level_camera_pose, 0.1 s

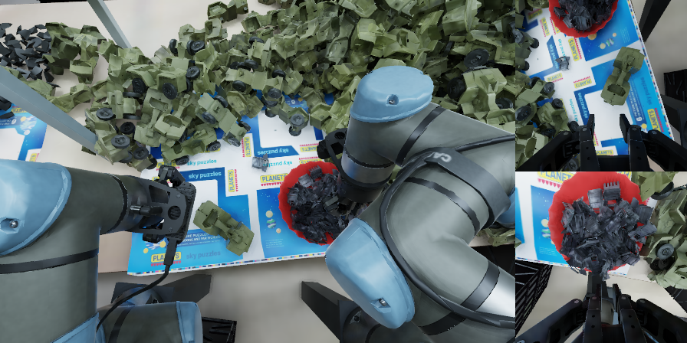R 205 495 84, 18 95 -26, 93 -9 34, 20. L -163 472 97, 14 97 19, -18 21 -96, 42. Camera 683, 0 94 34, 100 0 0
R551624271518595474593491534020 L459618274514597519482521404042

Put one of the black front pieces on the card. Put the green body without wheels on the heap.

R552632268520594472593491535020 L470631268510599513448516416042
